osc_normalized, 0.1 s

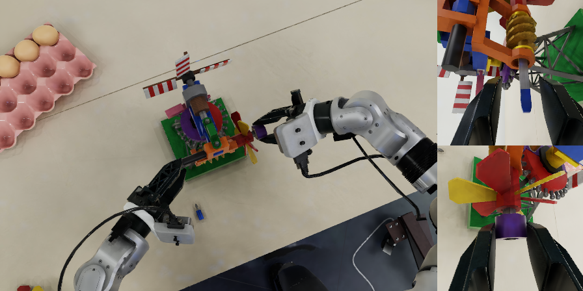R 339 -93 110, 28 75 -59, 87 7 50, 24. L 320 57 114, 57 -80 -16, -26 2 -97, 32. Camera 141 53 829, 26 -9 -96, -33 -94 0

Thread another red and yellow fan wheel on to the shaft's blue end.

[-0.002, 0.003, 0.002, -0.008, -0.002, -0.008, 1.00, -0.024, 0.084, 0.011, 0.001, 0.010, 0.025, 0.23]
